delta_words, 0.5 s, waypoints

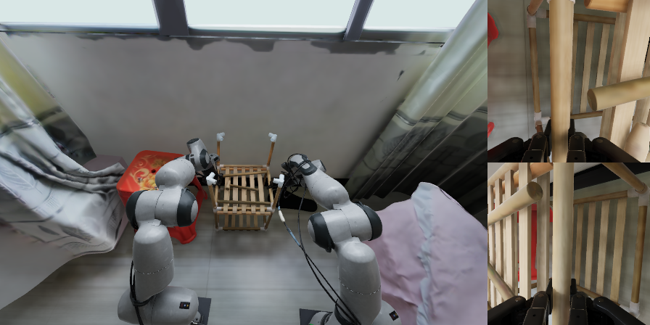R 187 1029 704, -72 69 5, 70 72 2, 21. L -138 1031 712, 30 94 -15, 95 -30 6, 20. Camera 1337, 2 75 66, 100 -3 0

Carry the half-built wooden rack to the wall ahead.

R down 5 away 13 tipaway 1 cw 1 close 21 L right 2 down 4 away 13 tipnear 1 cw 1 close 20
